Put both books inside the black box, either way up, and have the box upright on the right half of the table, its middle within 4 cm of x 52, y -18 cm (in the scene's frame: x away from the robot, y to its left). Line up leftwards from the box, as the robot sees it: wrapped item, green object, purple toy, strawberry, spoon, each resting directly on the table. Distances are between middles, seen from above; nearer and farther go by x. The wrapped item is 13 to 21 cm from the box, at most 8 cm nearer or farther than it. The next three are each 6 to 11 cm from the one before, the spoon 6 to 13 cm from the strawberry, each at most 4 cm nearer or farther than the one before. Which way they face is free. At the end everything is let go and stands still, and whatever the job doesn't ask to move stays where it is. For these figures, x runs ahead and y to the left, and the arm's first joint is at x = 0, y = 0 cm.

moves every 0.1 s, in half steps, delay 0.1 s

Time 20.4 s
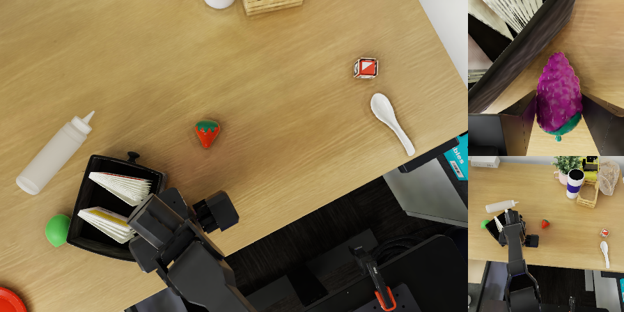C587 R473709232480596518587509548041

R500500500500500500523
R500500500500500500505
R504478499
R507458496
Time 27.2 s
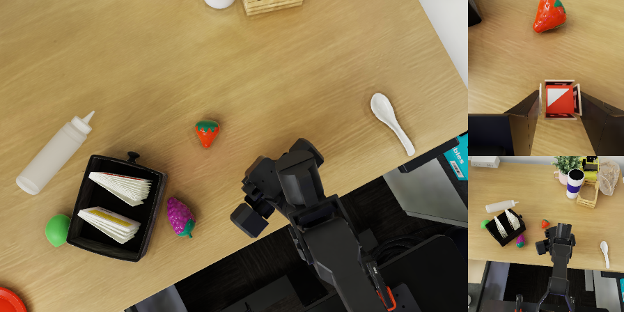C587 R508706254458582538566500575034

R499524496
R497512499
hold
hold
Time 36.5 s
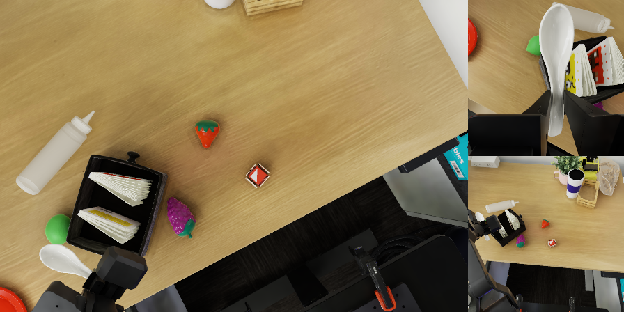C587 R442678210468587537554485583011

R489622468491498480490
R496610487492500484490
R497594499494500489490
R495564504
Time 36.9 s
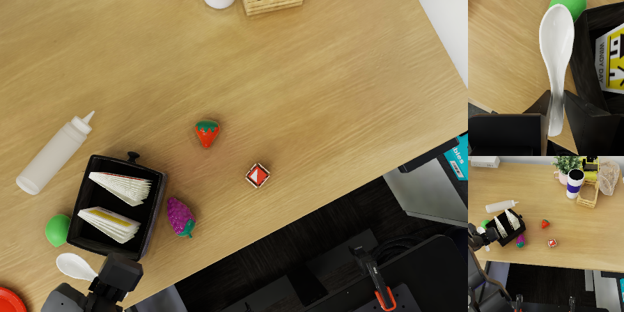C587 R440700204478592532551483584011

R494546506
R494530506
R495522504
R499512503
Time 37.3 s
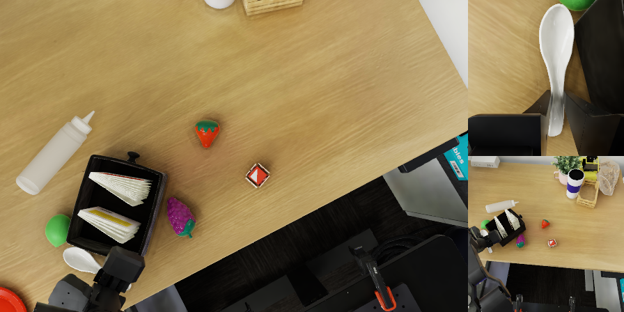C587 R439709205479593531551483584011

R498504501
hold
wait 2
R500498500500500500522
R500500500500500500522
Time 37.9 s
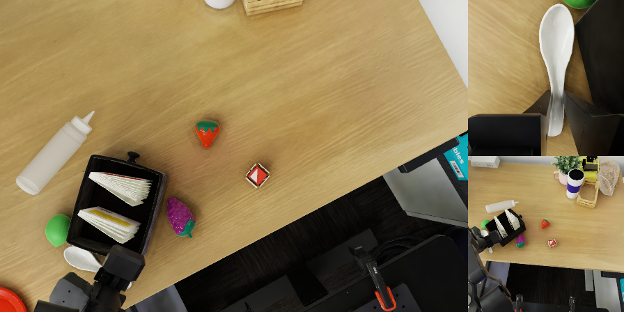C587 R439710206479593531551483584012

R500498500500500500520
hold
R505480496
R508462491
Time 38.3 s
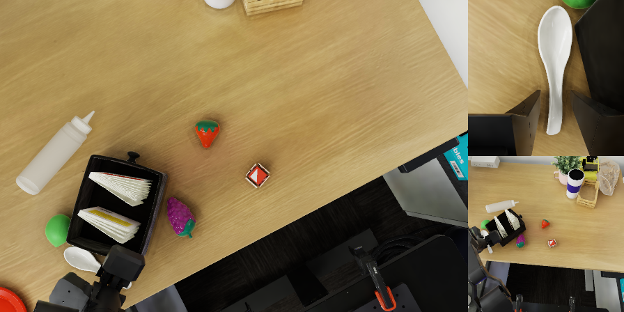C587 R439710205479593531551483584032

R522434497501492502500
R533412504501484504500
R548416524502472506500
R555432538505462509500
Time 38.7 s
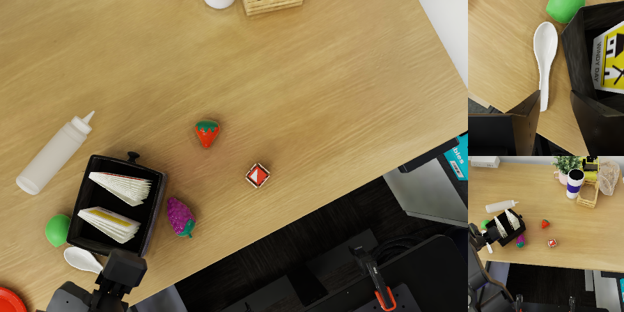C587 R443695206475592530545484588032

R548456536507466508500
R537474528506474506500
R519488513503488503500
R505498503
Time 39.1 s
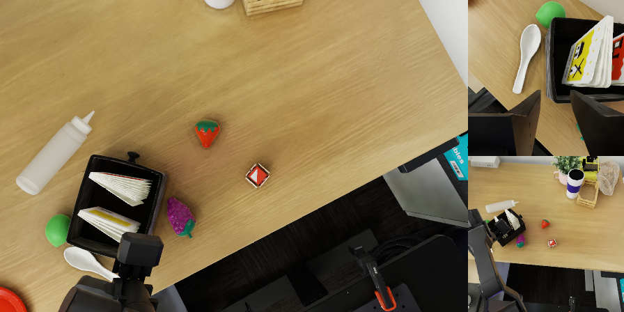C587 R452687212464590527527483595032

hold
hold
hold
hold
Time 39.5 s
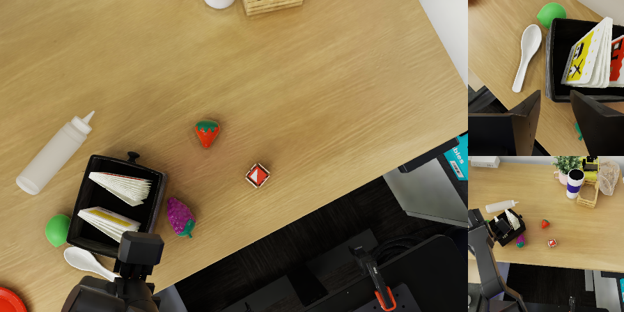C587 R452687212464589526526483595032

R491510505
R481520513
R481544513
R487560511
R492560507
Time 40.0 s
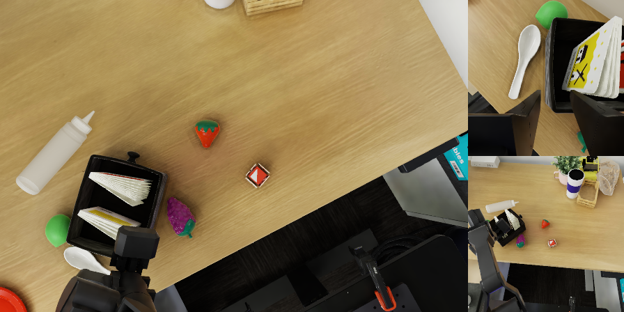C587 R449692214464589526526483595032

R492546507
R491530505
R494522506
R497512503
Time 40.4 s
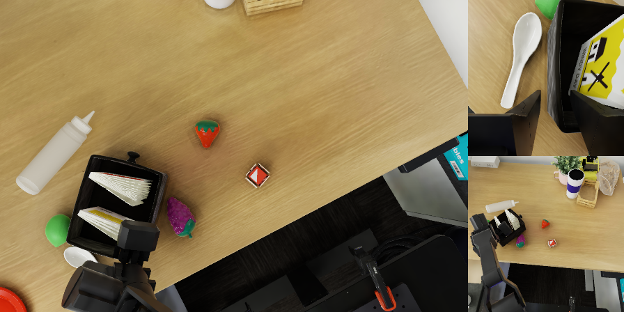C587 R448701215464590526526483595032

R500504500
hold
hold
R500498500500500500468
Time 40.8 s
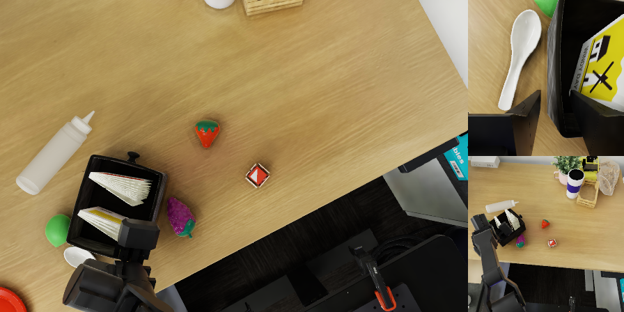C587 R448702215464590526526483595032

R500498500500500500468
R500500500500500500482
hold
hold
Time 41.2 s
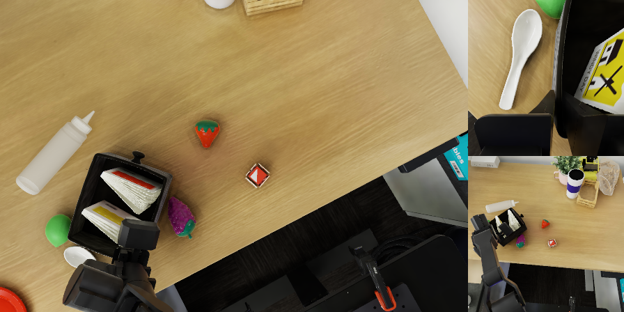C587 R448702215464590526526483595004

hold
R501478502
R504456505
R524436532499512503496
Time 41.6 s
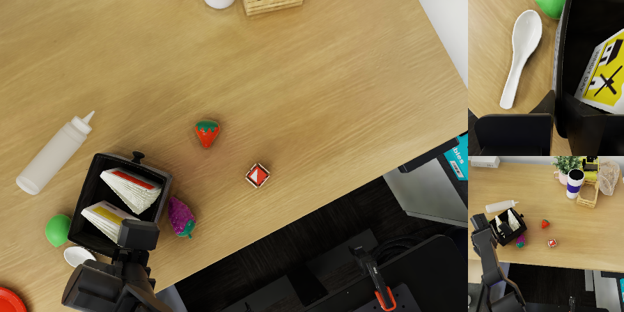C587 R448700215465590526526483595004

R540426556497524503496
R565430579495534504496
R580440587495540504496
R593454589495544504496
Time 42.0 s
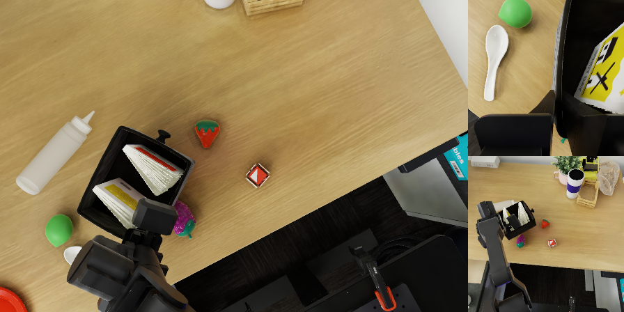C587 R457687227468590529542486590004

R597462587496544506496
R604476583494546506496
R607484580496546506496
R614496574496548506496
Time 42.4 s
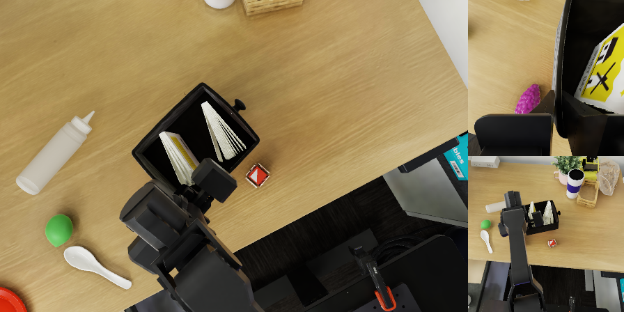C587 R477681245475590535569491572004

R616504568496548506496
R618514561496548508496
R620522556496548508496
R620538548496546506496
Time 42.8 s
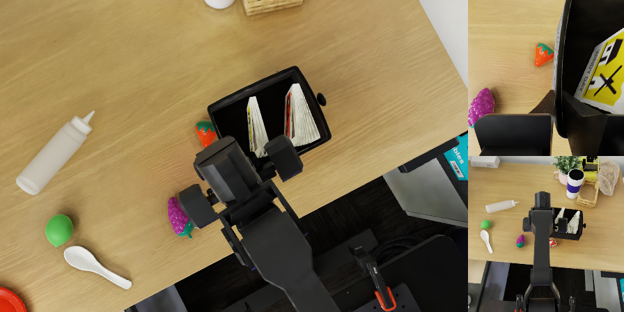C587 R501682258484591539589496546004

R618548543497544505496
R592558536497534505496
R567562530499526504496
R531550523501512502496
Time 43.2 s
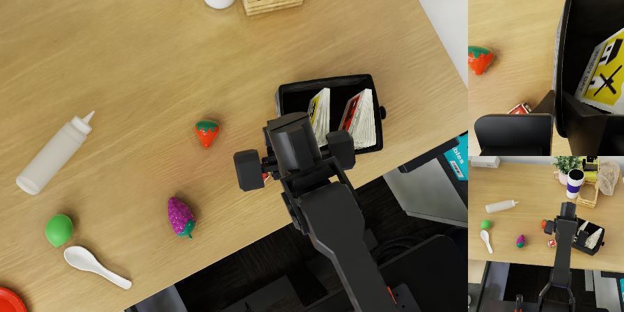C587 R522693266493591541598499519004

R512544517
R500528513
R499522509
R499512504
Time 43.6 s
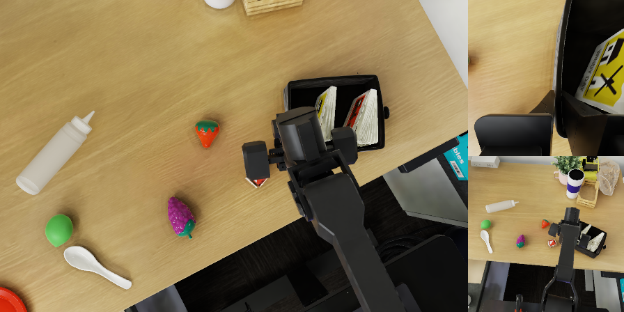C587 R524700270494591541599500516004

R500506500
hold
hold
R500502500498502501524
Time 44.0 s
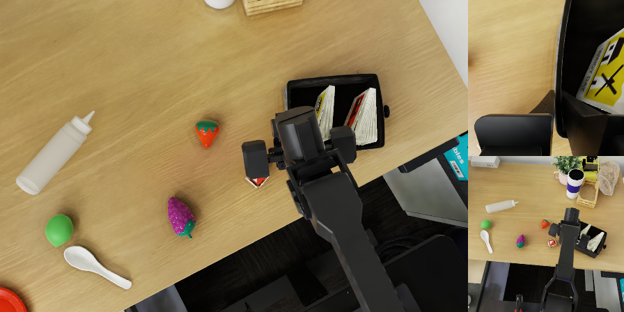C587 R524701270494591542599499516004

R500500500498502501524
R500498500501500502519
hold
R501482496
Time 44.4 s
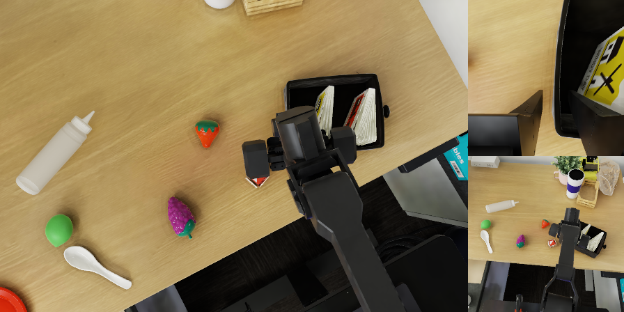C587 R524701270494591541599500515027

R500462494
R485432494503502501500
R470414498
R442430503508504504500
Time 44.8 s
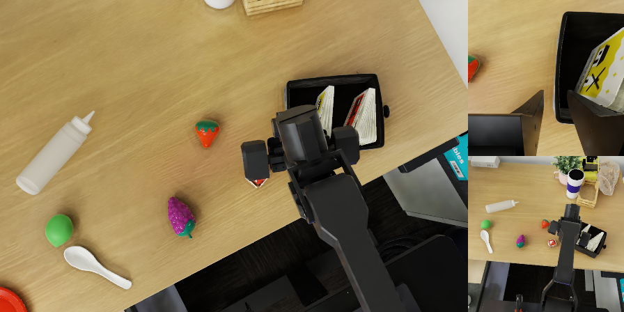C587 R523692269493591542599500515026

R426458506510506505500
R406506504513506506500
R396534504514506510500
R398544497512506511500
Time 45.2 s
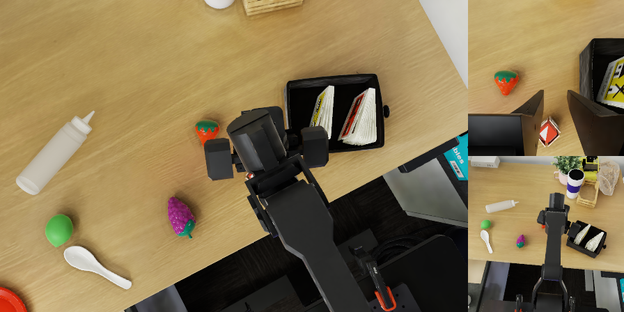C587 R506687270492587549599503512026

R406536492510506509500
R429518490509506508500
R444510491507504508500
R472502497504502505500
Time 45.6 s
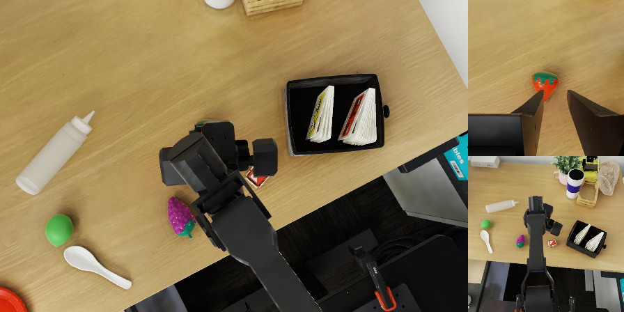C587 R489693268489583555599508509026

R492500501
hold
hold
hold
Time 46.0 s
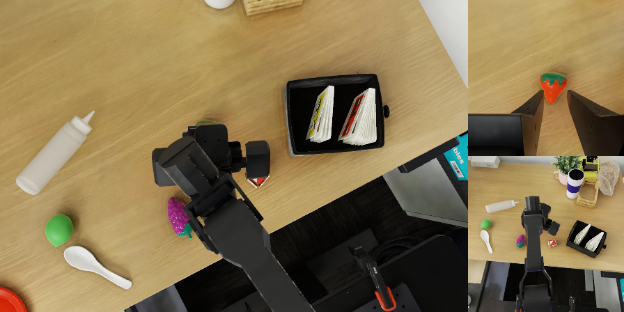C587 R487694268488582556599509508026

hold
hold
R500500500500500500540
R500500500500500500540
R500500500500500500532
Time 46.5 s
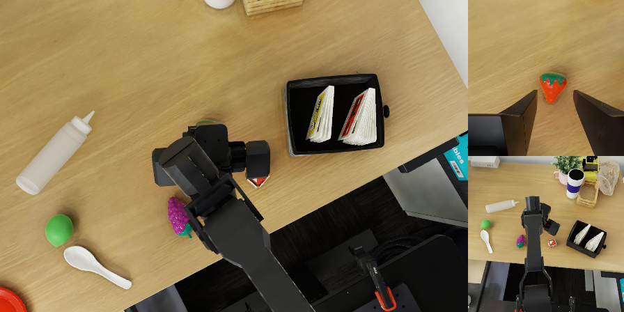C587 R487694268488582556599509508050

R500500500500500500511
R496516508
R495530516
R494548527
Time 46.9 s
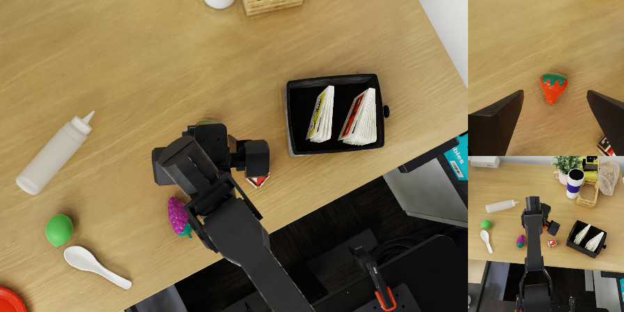C587 R487695269488582556599509508071

R494556532
R495550529
R495538523
R496524514
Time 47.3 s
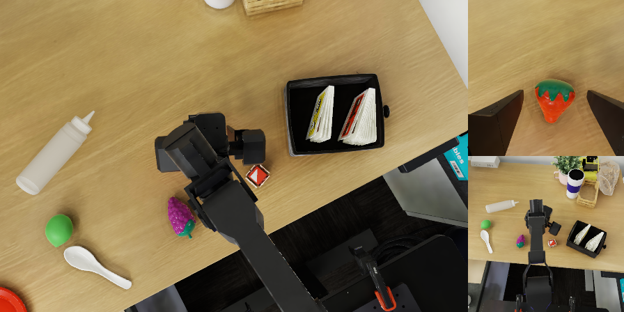C587 R486706274488582556599509508071

R498518511
R498510507
R499502503
hold
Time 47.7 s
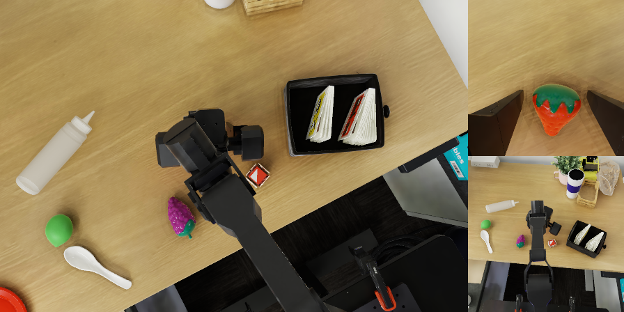C587 R486709276488582556599509508071

hold
hold
R500498500502500499460
R500498500502500499460
R500500500500500500460
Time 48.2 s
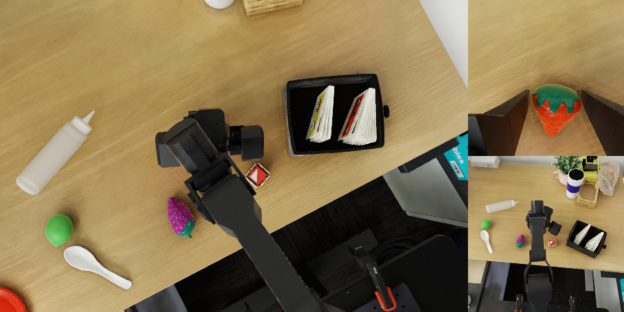C587 R485709276488582556599509508050

R502502499500500500460
R500500500500500500460
R500500500500500500460
R501482491
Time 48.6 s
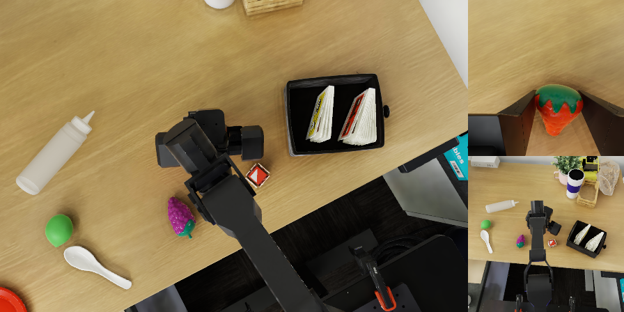C587 R486709276488582556599509508041

R502468482
R492450465500496500490
R478442448500492500490
R452452427500486500490
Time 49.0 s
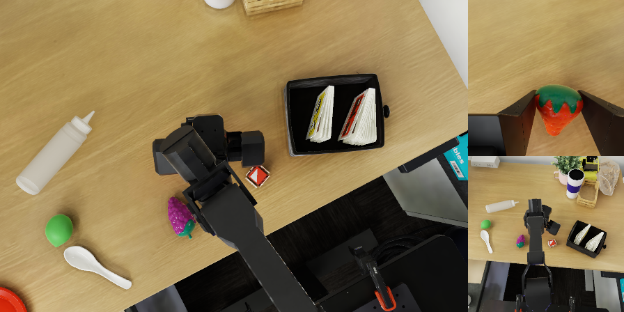C587 R485702271487582556599508510041

R430462418500480500490
R421478409500476500490
R421490404500474500490
R426502400498474501490
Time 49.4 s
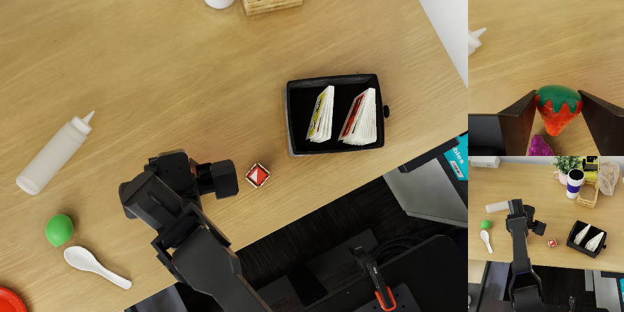C587 R471694255479582554597508524041

R429506397500474500490
R436518399500476500490
R443530399500476500490
R459542423500482500490
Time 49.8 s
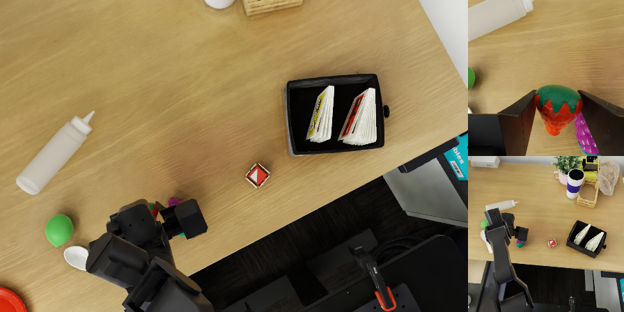C587 R457697234470582549591509541041

R473548446499486498490
R487546475499494498490
R496542489
R499528496
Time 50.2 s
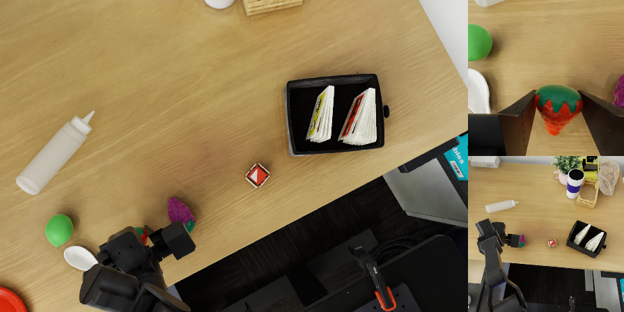C587 R452705225467582546587508548041

R502522499
R502512499
R500506500
hold
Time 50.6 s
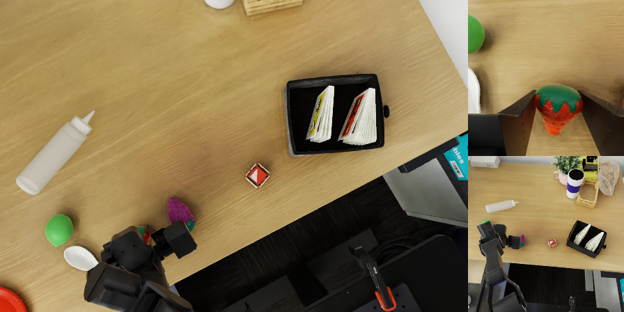C587 R452709225467582546587508548041

hold
R500498500501498502540
R500498500501498502540
R501500497500500500540
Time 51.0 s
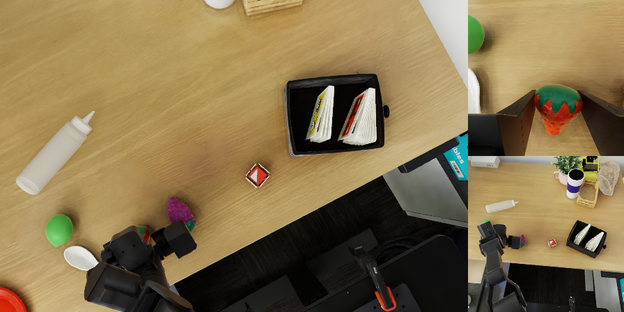C587 R452709225466582546587509548053

R502500499500500500522
R501480497
R502464493
R487448492505494503500
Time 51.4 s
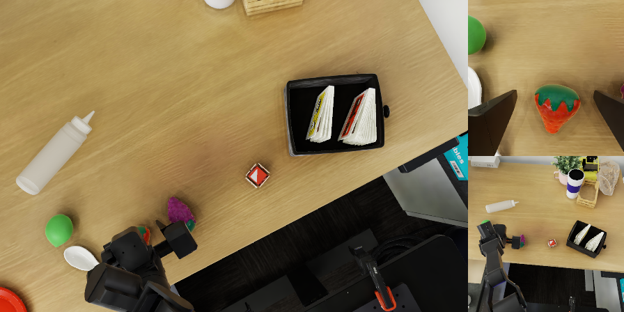C587 R452707224466582546587508548086

R471440489510488505500
R433450489521476512500
R407466493530466515500
R400484492532466514500
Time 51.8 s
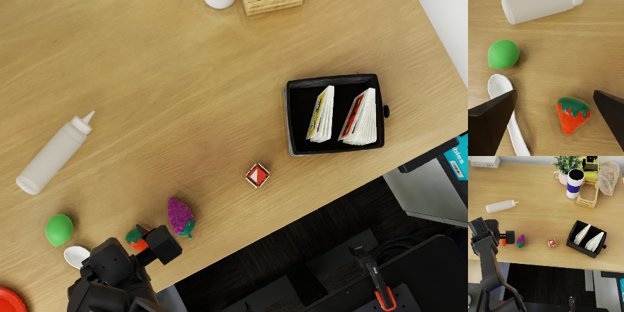C587 R443696223456575550580508559086

R406492492532470514500
R427500489525478513500
R446502491520482508500
R473500496510490505500
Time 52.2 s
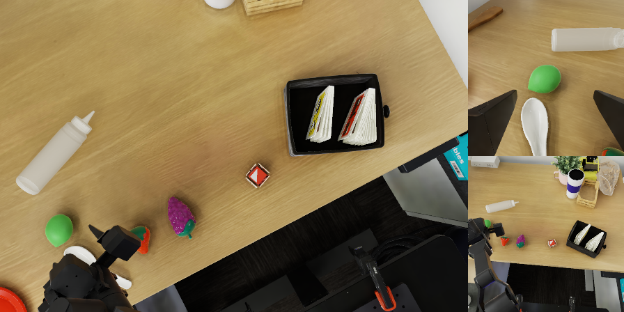C587 R426695221440560553567501575086

R492500501
hold
hold
hold
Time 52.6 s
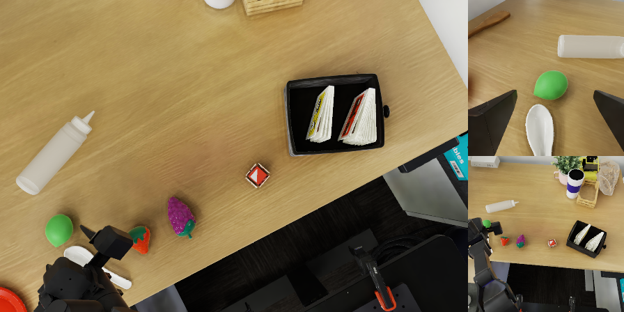C587 R424695221437558553564500577086

hold
R490514508
R480524515
R468536525500502500500
R465544533
R469538527
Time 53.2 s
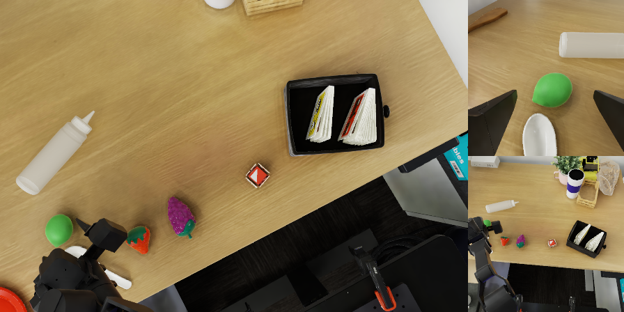C587 R419701224438558553565500576086

R477530520
R484522516
R489516512
R495506504
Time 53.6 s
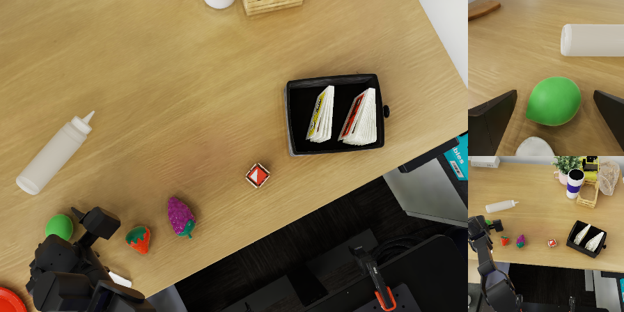C587 R415707228438558553565500576086

R498502501
hold
hold
hold
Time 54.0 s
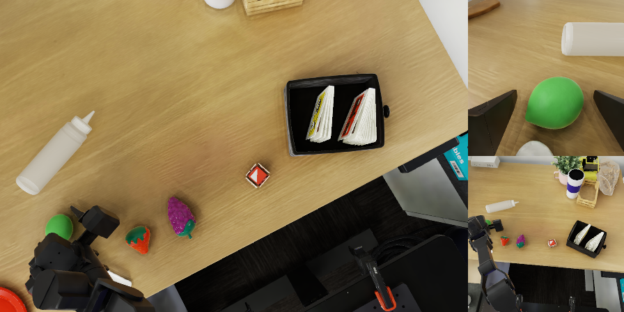C587 R415708228438558553565500576086

hold
R500500500500500500460
R500500500500500500460
R500500500500500500460
R500500500500500500460
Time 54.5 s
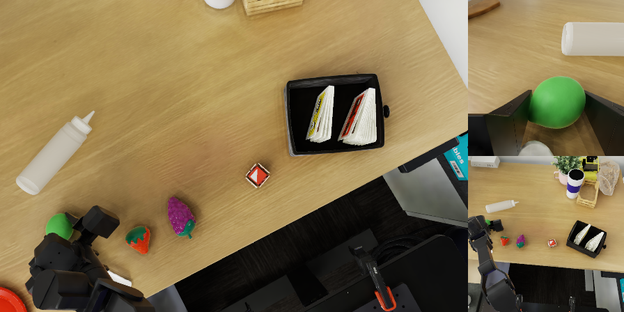C587 R415708228438558553565500576051

R500500500500500500460
R500500500500500500460
R500498500500500500460
hold
